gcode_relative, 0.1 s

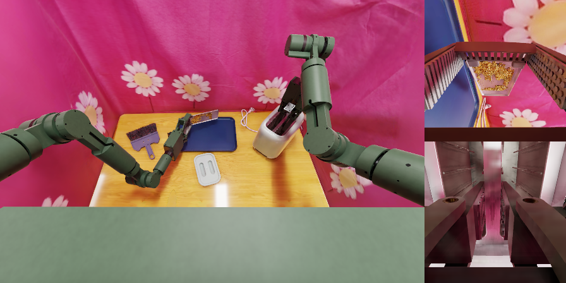R 552 -317 130, 0 0 -100, 68 73 0, 12. L 590 122 90, 94 -28 -18, 17 -6 98, 66. Camera 63 7 745, 53 0 -85, 0 -100 0

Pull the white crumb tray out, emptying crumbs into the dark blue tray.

T1 G91 G1 X0.0 Y0.0 Z0.0 A0.0 B0.0 C0.0 S0.0
T2 G91 G1 X3.1 Y-7.6 Z7.4 A7.4 B-6.1 C-5.9 S56.0
